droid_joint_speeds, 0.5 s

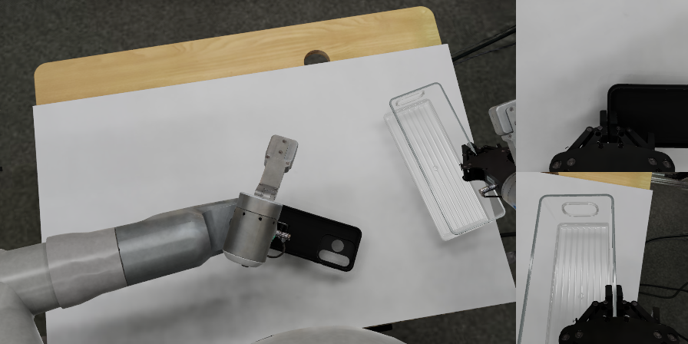R joints -22 33 21 -111 17 49 28, 404 -385 89, 69 14 -71, 21 -98 1, 3. L joints -65 20 95 -102 -134 30 73, 342 -21 60, 21 -10 -97, -45 -89 0, 2. Camera 132 23 1124, 27 -4 -96, -16 -99 0

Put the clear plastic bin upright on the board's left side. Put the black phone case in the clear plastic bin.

[0.00, 0.00, 0.00, 0.00, 0.00, 0.00, 0.00, 1.00, -0.05, 0.00, 0.05, 0.01, -0.02, -0.03, -0.04, 1.00]
